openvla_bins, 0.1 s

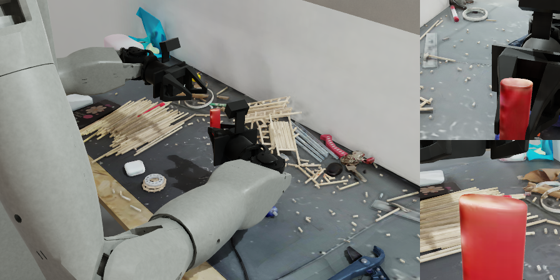R 14 -22 1196, -47 -43 77, 88 -22 41, 24. L -33 -111 1237, 74 40 -54, -67 37 -65, 50. Camera 703, 0 -87 -49

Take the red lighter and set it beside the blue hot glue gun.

127 131 127 121 130 122 35 121 123 135 130 124 129 143
